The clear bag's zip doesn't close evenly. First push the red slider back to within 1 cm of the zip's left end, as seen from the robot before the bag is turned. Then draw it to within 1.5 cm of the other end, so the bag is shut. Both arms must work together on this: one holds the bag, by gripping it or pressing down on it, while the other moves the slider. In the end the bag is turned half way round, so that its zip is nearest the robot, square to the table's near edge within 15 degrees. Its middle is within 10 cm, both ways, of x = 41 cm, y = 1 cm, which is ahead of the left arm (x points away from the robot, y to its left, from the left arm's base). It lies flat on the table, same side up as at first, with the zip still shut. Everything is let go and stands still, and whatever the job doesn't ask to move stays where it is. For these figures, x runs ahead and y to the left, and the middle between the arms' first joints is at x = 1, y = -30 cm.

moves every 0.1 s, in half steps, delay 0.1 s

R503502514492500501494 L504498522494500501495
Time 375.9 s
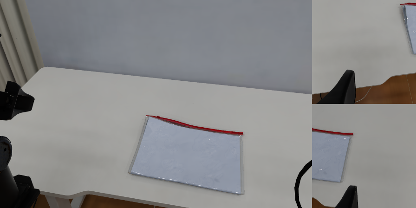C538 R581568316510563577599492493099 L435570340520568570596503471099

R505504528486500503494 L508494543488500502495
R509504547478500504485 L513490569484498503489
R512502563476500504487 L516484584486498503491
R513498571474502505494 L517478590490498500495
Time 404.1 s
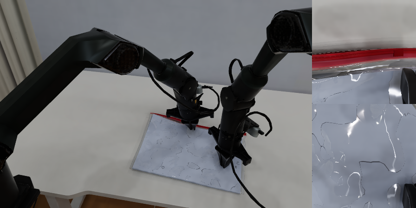C538 R550657374501600496554496416000 L531655411524594524596481478000

R508548468494494499500 L498520500503504495500
R509544470494494499500 L484530493
R509540472494494499500 L473542485
R508536476493494497500 L466550480
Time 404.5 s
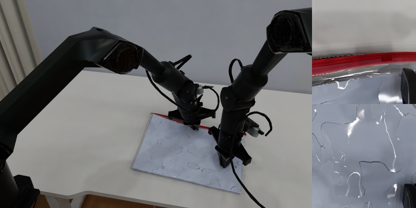C538 R550657374501600496554496416000 L533655412531591527594475476000

R506534480493494497500 L458556471496500509500
R499534484494494499500 L448552473492500514500
R492534489494494499500 L441548477489498516500
R483534495496494499500 L429548479488498521500
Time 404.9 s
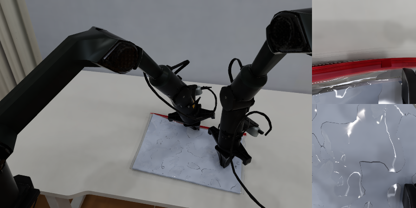C538 R550657374502600495554495416000 L534656412536588531592471476000

R473534499 L419546481486496523500
R465536500 L411546482484494523500
R462536501 L411548480482494524500
R469536498 L421548479482496524500
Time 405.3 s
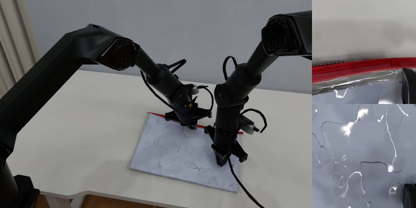C538 R547657375503600493556492417000 L531656413535588531593471477000

R471536497 L423548478482496524500
R471538497 L422550476482496524500
R469538498 L422550476482494524500
R473538495 L424550476484494521500
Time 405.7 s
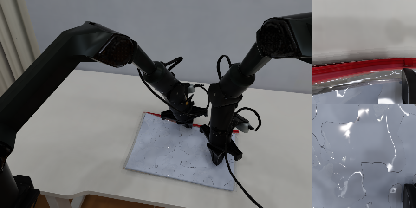C538 R544656376504600492556491418000 L528655414533589530594472479000

R473538495 L424550476484496521500
R473538495 L424550476484496521500
R473538495 L426550475484496521500
R478538494 L432550474484496521500
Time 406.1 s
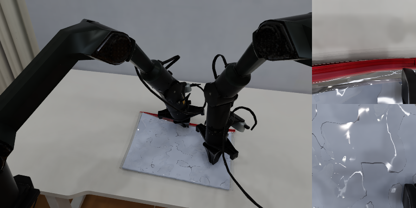C538 R542656376504600492557492418000 L525655415531590530595473481000

R484538493 L436550474484498521500
R486540492 L440550473483498519500
R488540492 L440550473485498519500
R488538492 L442550472485498519500
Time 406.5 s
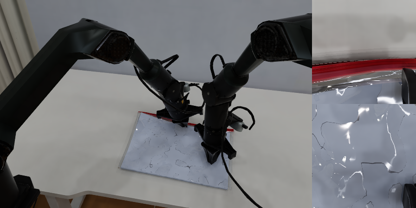C538 R541656377504600493557492418000 L524655415531590530595474482000

R488538492 L442550472485498519500
R488538492 L442550472485498519500
R488538492 L442550472485498519500
R478540492 L432550474483496519500
R469538496 L422550476482494522500
R461538497 L415550480482494522500
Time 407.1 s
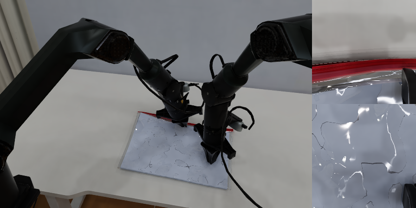C538 R540656377504600492557491418000 L524655415530591530595474482000

R459540498 L413550480482492522500
R465540497 L418550477482494522500
R469540496 L424550476481494520500
R471540495 L426550475481494520500
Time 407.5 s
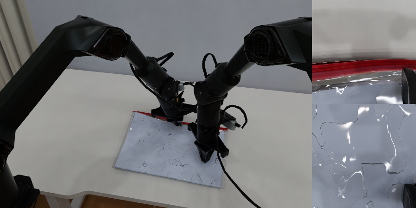C538 R536656378504600492557491418000 L519655416528592529596476485000

R471540495 L426550475483494519500
R475540495 L430550475483494519500
R475542495 L430548475483494518500
R473542497 L430548475483494518500
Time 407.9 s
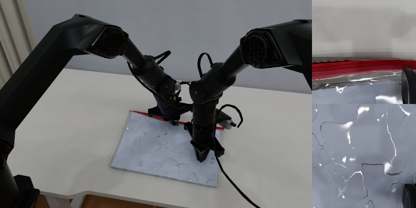C538 R533656378504600492557491419000 L517655417526592528596477487000

R477542494 L434548474483496518500
R484542493 L440548473485498517500
R488542492 L446548472485498517500
R490542492 L448548471485498515500
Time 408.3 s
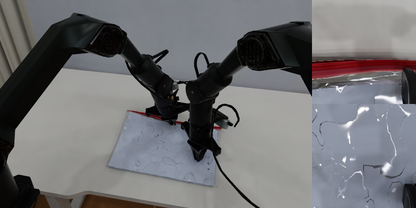C538 R532656379505600492557491419000 L515655417525593528597477489000

R490542492 L448548471485498515500
R490542492 L448548471485498517500
R490542492 L448548471485498517500
R490542492 L448548471485498517500
R490542492 L447548469485498515500
R493518497 L468524482485498517500
R496496501 L489496496485498517500
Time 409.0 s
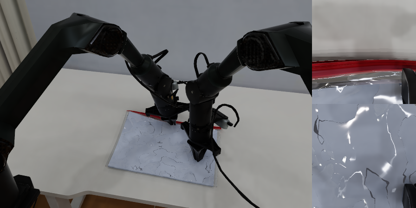C538 R531656379505600493557491419000 L515655417525593527597477489000

R496484499 L486484492485498517500
R498472498 L485470495488498512500
R510454512503494504514 L464458480488496512500
R521442526505484503506 L445444470484494513500
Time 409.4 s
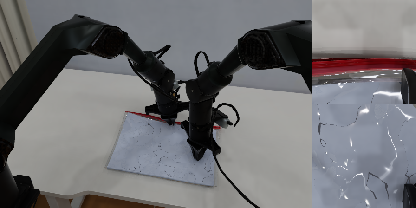C538 R531655379504600493557492419002 L513655416517596521598484492000

R531454537507472503500 L434446462482490514500
R541470545508468500500 L430450463484490511500
R537482542508470500506 L443458476489490508500
R534484549511470502509 L455462468491496508500
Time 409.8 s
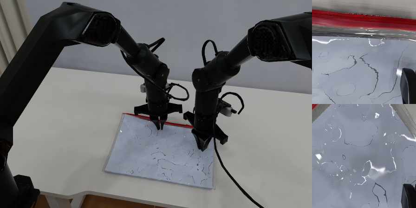C538 R535649384503600496568495427003 L502651406507599509600493498000

R531486555511466502507 L463464454491500508500
R526488552511470502500 L474466458493502507500
R523492557513470502500 L494470448495508505500
R521498557510468500500 L511472441497514505500
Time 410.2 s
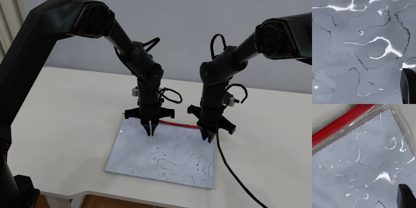C538 R539648391502600501579499438011 L496650397502600502600498498000

R516500552510472500500 L517474448500514502500
R511500557510468500507 L522482447500516502500
R506502564512466500507 L524490446502518500500
R504502554510470500500 L523488461502516500500
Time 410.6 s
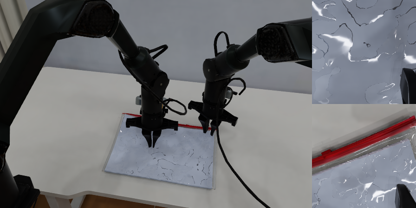C538 R541648400501600506588502452016 L497650385498600497600502491000

R497502562510468500500 L518502486506510497500
R491504571512464500500 L514514510507504495500
R492502556510472498500 L507512517507502495500
R482506556510474500506 L503516514506504497500
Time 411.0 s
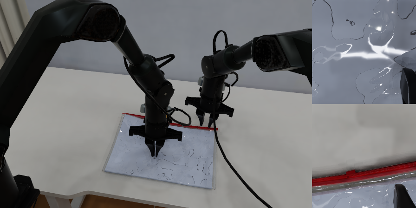C538 R539650410499599512595505469017 L499653379497600496599502486000

R476508555508476500506 L501514514506502497500
R478506547508478500500 L501510514506502497500
R470506532506486501500 L499508515506502497500
R465506521504492501500 L496512511506502497500
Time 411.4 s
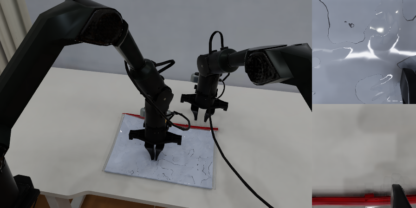C538 R536652418498599516598505480023 L499655379498600496599502486000

R460506516504494501500 L494516509506502497500
R463504511 L494518509506502497500
R471502510 L493518507
R481498510 L491518508
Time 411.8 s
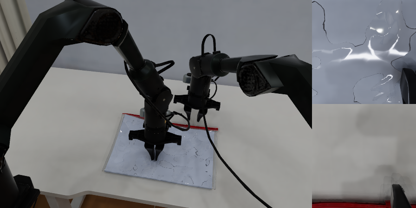C538 R531654420497598517598506484023 L499655379498600497599501486000

R489502508 L491522506
R491506508 L489526504
R491508506 L486528503
R491510504502500502500 L484532501
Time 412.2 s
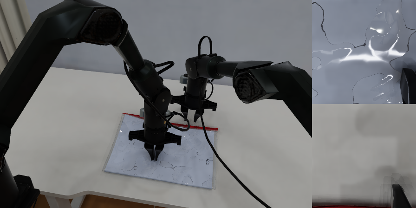C538 R529655421497598517598506484023 L499656379499600498599501486000

R491506506 L486532503
R493502507 L486530503
R496496509 L486530503
R497494507 L486530503
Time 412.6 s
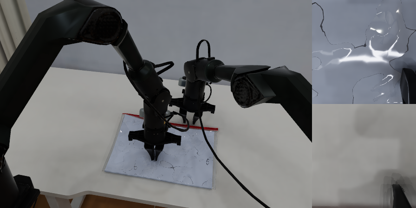C538 R528657421497598517599506484023 L499656379499600499599500486000

R497494507 L486530503
R497494507 L487530505
R497494505 L486530503
R499494504 L486530503
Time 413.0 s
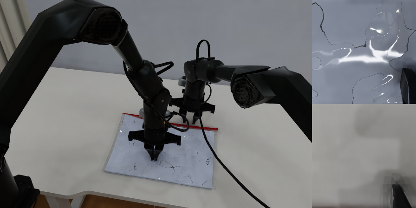C538 R528657421497598517598506484023 L499656379500600499599500486000

R497494505 L488530502
R497494505 L488530502
R497494505 L486530503
R497494505 L486532503
R499494504 L486532503
R499494504 L486530503
R499494504 L486532503
R499494504 L486532503
R499494504 L486530503
R499494504 L486532501
R499494504 L486532503
R499494504 L486530503
R499494504 L486532503
R497494505 L484532501
R499494504 L484532501
R499494504 L486532501
R497494505 L486530503
R499492504 L486530503
R493496503500496500500 L486530503
R488500500498490498500 L486530503
R487506498496490499500 L486530503
R490516492494492499500 L486530503
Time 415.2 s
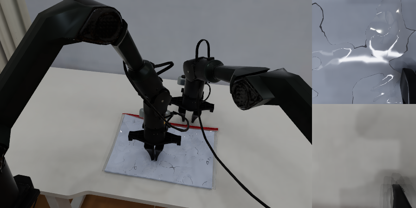C538 R527657422496598519599506485023 L499656379500600499599500486000

R495522487492496500500 L486530503
R497522486494498499500 L486530503
R495518487 L486530503
R494518481494498501500 L488530502
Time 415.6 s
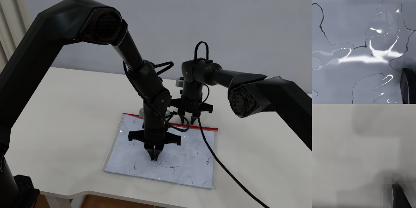C538 R526658422497599516599505487023 L499656379500600499599500486000

R496518476494498501500 L488530502
R495518472494498501500 L486530503
R494518471494498501500 L486532503
R494518471494498499500 L486532503
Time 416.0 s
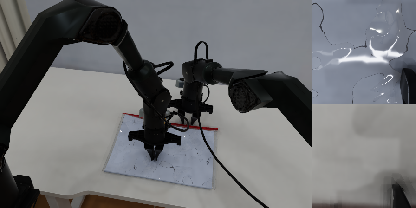C538 R526658420497599516599505488023 L499656379500600499599500486000

R495518474494500499500 L486530503
R496518478494500499500 L486532501
R496518480494500499500 L486532503
R497518482494500501500 L486532503
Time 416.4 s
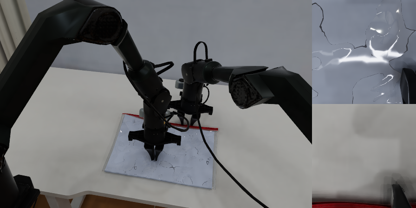C538 R526658419496599516599506488023 L499656379500600499599500486000

R497518482494500501500 L484532501
R497518482494500499500 L484532501
R499518482494500499500 L486532501
R499518482494500499500 L486530503
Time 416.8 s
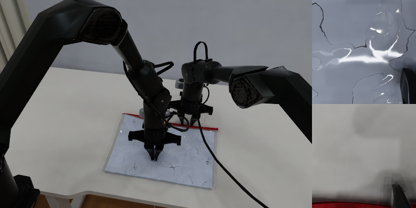C538 R526658419496599516599506488023 L499656379500600499599500486000

R497518482494500499500 L486530503
R497518482494500499500 L486532503
R497518482494500499500 L486532503
R497518482494500499500 L486532501
R497518482494500499500 L486532501
R497516484494500499500 L484532501
R497516486 L486532503
R496516478 L486532503
R495518472 L486530503
R498518468 L484532501
R500518465493500497500 L484532501
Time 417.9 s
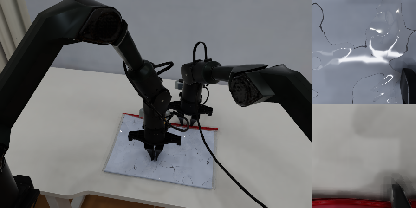C538 R525658418496599516599506488023 L499656379500600499599500486000

R504518467493498495500 L486532501
R510518466493498493500 L486530503
R518518464489496494500 L486530503
R525520463486496492500 L486530503
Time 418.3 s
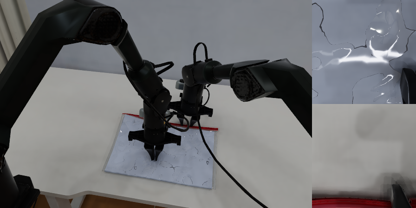C538 R525658418495598519599507486023 L499656379500600499599500486000

R533520461484496491500 L486530503
R542520462484496491500 L486530503
R545522461484496491500 L486532503
R544524463484496491500 L486530503
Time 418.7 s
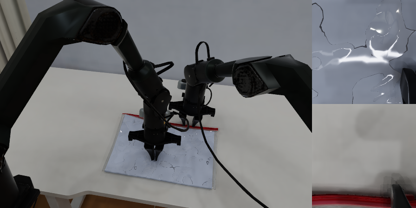C538 R527657417496598519599507487023 L499656379500600499599500486000

R544524463484496491500 L486532501
R540524462482498491500 L486532501
R544524463482498489500 L486532501
R548524462482498489500 L484532501
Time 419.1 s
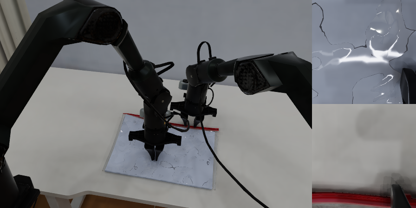C538 R528657417496598519599507488023 L499656379500600499599500486000

R554526461482498489500 L484532501
R554526461482498489500 L484532501
R550526464482498489500 L484532501
R544524465482498491500 L482532499
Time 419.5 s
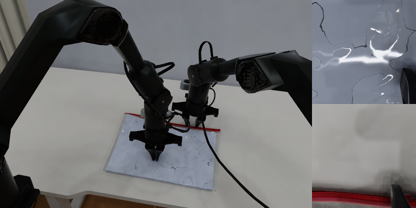C538 R529657416496598518599506488024 L500656379500600499599500485000

R544524465482500491500 L480532500
R542524465482500491500 L480532500
R542524465484500491500 L480532500
R542524465484500491500 L480532500
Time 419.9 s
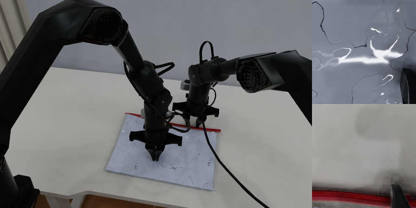C538 R530657416496598518599506488024 L500656379500600500599499485000

R540524466484500491500 L480532500
R540524466484500491500 L478532500
R540524466484500491500 L478532500
R537530469482504491500 L478532500
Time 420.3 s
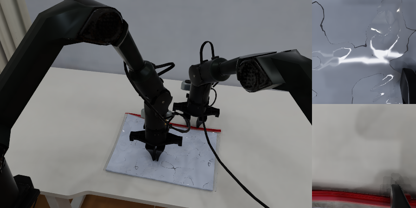C538 R530657416496598518599506488024 L500656379501600500599499485000

R533536469480506492500 L478532500
R535538469478506490500 L480532500
R537544469480506490500 L480532502
R547544467480504490500 L478532502
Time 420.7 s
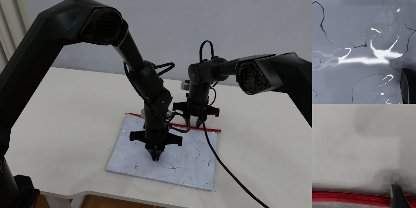C538 R530657416497599515599505487024 L500656379501600500599499485000

R554542465480504490500 L478532500
R564542461480502490500 L478532500
R572540460480502490500 L478532500
R570540460480502490500 L478532500
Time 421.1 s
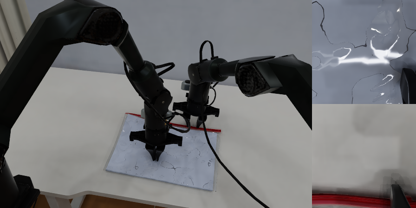C538 R530658416497599514599505486024 L500656379501600500599499485000

R574538463482502489500 L478532500
R576538461480502490500 L478532500
R578538461480502490500 L478532500
R572536462482502489500 L478532500
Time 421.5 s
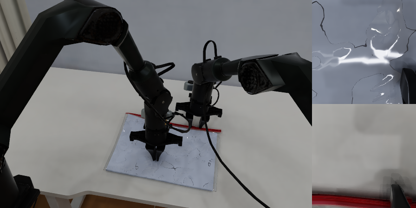C538 R533658416497599513599505486024 L500656379501600500599499484000

R570534462482502489500 L478532500
R568534463482502491500 L478532500
R570534462482500491500 L478532500
R564534463482500491500 L478532500
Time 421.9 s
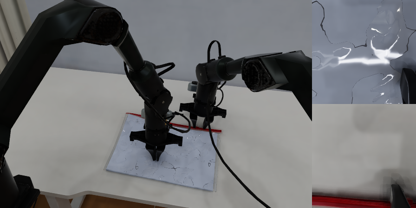C538 R536658415497599512599505486024 L500656379501600500599499484000

R556532465482502491500 L476532501
R552534464482502491500 L476532501
R550536464482502491500 L476532501
R548536464484502491500 L476532501
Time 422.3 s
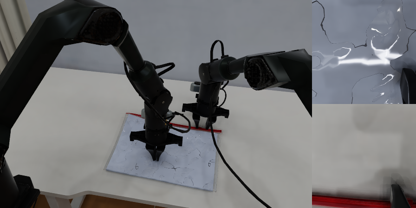C538 R538658415497599511599504486024 L501656379501600500599499484000

R548536464484502491500 L476532501
R548536464484502491500 L476532501
R548536464484502491500 L476532501
R548536464484502491500 L476532501
R558536460482502491500 L476530501
R565536459482504491500 L476532501
R576534459482504491500 L476532501
R582534458482504493500 L476532501
R586534459482502493500 L476530501
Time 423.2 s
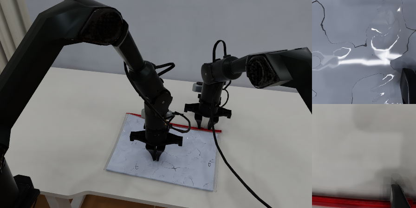C538 R540658414497599511599504485024 L501656379501600500599499484000

R588534459482502491500 L476530501
R587534457482502491500 L476532501
R588534459482502491500 L475532499
R578534461482502493500 L475532499
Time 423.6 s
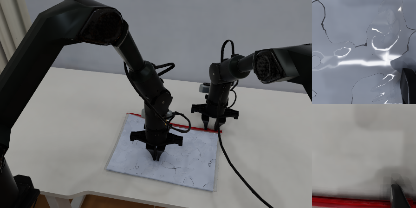C538 R546658413497599510599504485024 L501656379501600500599499484000

R574534459482502493500 L473530499497500505500
R572532462484502493500 L473530499497500507500
R572532460484502493500 L473530499497500507500
R566532461484502493500 L473530499497500507500
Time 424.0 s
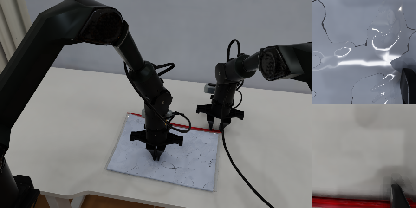C538 R549658412497600509599504485024 L501656379502600500599498484000

R564532463484502493500 L473530499497500507500
R566532463484502493500 L473530499497500507500
R566532461486502492500 L473530497497500507500
R562532462486502492500 L473530497497500507500
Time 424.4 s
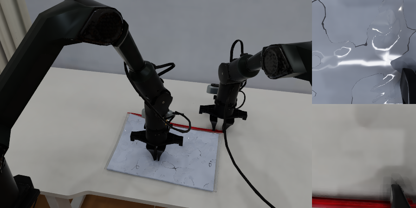C538 R551658412497600508599504485024 L501656379502600501599498484000

R558532464486502492500 L473532497497498507500
R554532465484502493500 L473532497497498507500
R552532466484502493500 L471530497497498507500
R552534464484502493500 L471530497497498505500
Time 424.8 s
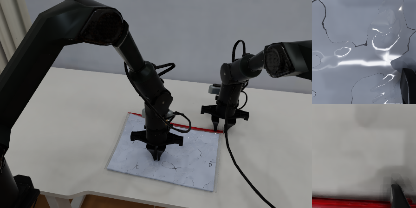C538 R552658412497600509599504485024 L501656379502600501599499484000

R554534461484502493500 L473532497497500507500
R554534461484502493500 L473530497497500507500
R552534462484502493500 L473530499497498505500
R552532464484502493500 L471532497497498507500
R556532461484504493500 L471530497497500507500
R561534458484504493500 L473530497497498505500
R564532459484504493500 L473530497497498505500
R565532459484504493500 L471530497497500507500
R564532459484504493500 L471530499497500507500
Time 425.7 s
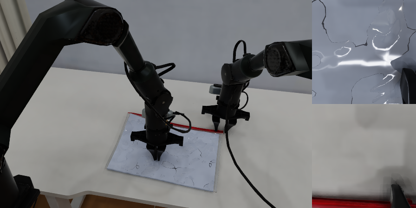C538 R553658411497600509599504485024 L501656379502600501599498484000

R560532462484504493500 L471530497497498507500
R558532462484504493500 L471530497495498507500
R558532462484504493500 L471532497495498507500
R558532462484504493500 L469532498495498507500
R558532462484504493500 L469530498495498507500
R558532462484502493500 L469530498495498507500
R556532463484502493500 L469532498495500507500
R535520479484502493500 L469532498495500507500
R513506495484504493500 L469530498495498507500
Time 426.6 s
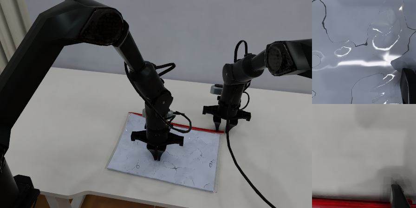C538 R554658411497600509599504484024 L501656379502600501599498484000

R498500502484504493500 L469530498495498507500
R500492512489502494500 L486514501495498507500
R504482524493500495500 L500498502495498507500
R506482523506498499494 L498482502497500507500
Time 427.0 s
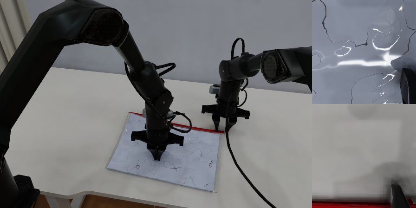C538 R554658412500600501598500483024 L501656379501600500599499484000

R506484519517496503494 L495468505
R497488517523494504491 L502456532502508500500
R488486523529492505493 L507444560507518497500
R482484524527492505493 L519446590512528490500
